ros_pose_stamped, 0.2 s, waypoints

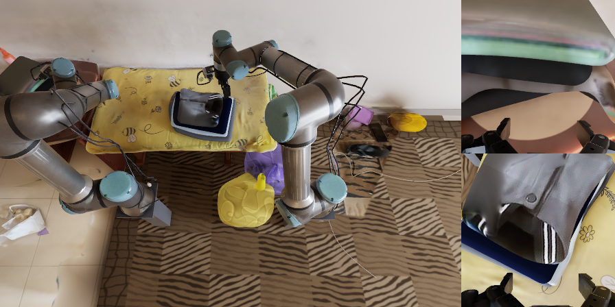R 515 19 203, 1 1 -100, 95 31 1, 88. L 481 778 220, 25 53 -81, 91 -42 1, 87. Camera -277 -23 1168, 42 0 -91, 1 -100 0
right_pose: {position: {x: 0.5150, y: 0.0185, z: 0.2032}, orientation: {x: 0.586, y: 0.810, z: 0.005, w: 0.002}}
right_gripper: {position: 0.0876}
left_pose: {position: {x: 0.4809, y: 0.7776, z: 0.2198}, orientation: {x: -0.799, y: -0.516, z: -0.263, w: 0.161}}
left_gripper: {position: 0.0873}

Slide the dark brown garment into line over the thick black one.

right_pose: {position: {x: 0.5150, y: 0.0186, z: 0.2034}, orientation: {x: 0.587, y: 0.810, z: 0.004, w: 0.002}}
right_gripper: {position: 0.0872}
left_pose: {position: {x: 0.4835, y: 0.7789, z: 0.2205}, orientation: {x: -0.795, y: -0.522, z: -0.262, w: 0.163}}
left_gripper: {position: 0.0872}
